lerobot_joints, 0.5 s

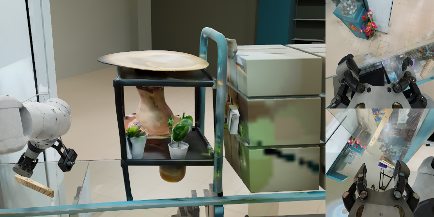R joints -22 35 18 -118 116 48 19, 296 -424 123, 51 45 -74, -86 25 -44, 80. L joints 98 36 -123 -87 -35 -2 -46, 555 329 422, 78 -24 -57, -30 -95 -1, 120. Camera -890 -759 622, 96 -7 -27, -8 -100 -1
{"right_j1.pos": -22.0, "right_j2.pos": 35.2, "right_j3.pos": 17.9, "right_j4.pos": -118.1, "right_j5.pos": 115.9, "right_j6.pos": 47.6, "right_j7.pos": 18.9, "right_grip.pos": 67, "left_j1.pos": 98.2, "left_j2.pos": 35.8, "left_j3.pos": -122.6, "left_j4.pos": -87.2, "left_j5.pos": -35.4, "left_j6.pos": -1.6, "left_j7.pos": -46.4, "left_grip.pos": 100}

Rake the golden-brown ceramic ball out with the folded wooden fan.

{"right_j1.pos": -42.2, "right_j2.pos": 24.0, "right_j3.pos": 25.1, "right_j4.pos": -101.4, "right_j5.pos": 158.5, "right_j6.pos": 49.1, "right_j7.pos": -11.7, "right_grip.pos": 66, "left_j1.pos": 98.2, "left_j2.pos": 35.8, "left_j3.pos": -122.6, "left_j4.pos": -87.2, "left_j5.pos": -35.4, "left_j6.pos": -1.6, "left_j7.pos": -46.4, "left_grip.pos": 100}
